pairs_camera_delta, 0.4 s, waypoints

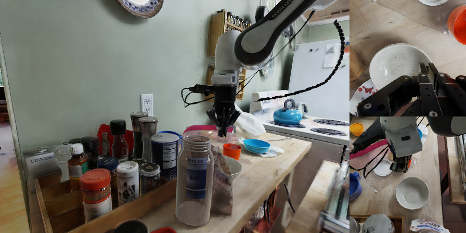R 173 61 612, -4 100 9, 95 1 32, 8. Camera 315, 2 -98 -20

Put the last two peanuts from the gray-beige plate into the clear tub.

position x=+57 y=-52 z=+156 rotation rx=+3.2 ry=+15.0 rz=+2.8 grip=-8
